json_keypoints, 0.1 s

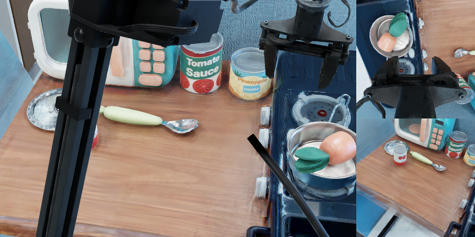R 351 -173 179, 1 3 -100, 5 100 3, 51. Camera -208 -164 590, 72 17 -67, 23 -97 0
{"arm": {"points": [350.3, -176.6, 298.9, 349.5, -208.6, 177.9, 352.8, -138.0, 179.9]}}

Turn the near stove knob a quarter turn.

{"arm": {"points": [338.8, -134.5, 277.0, 341.1, -180.1, 160.3, 340.7, -108.4, 154.5]}}
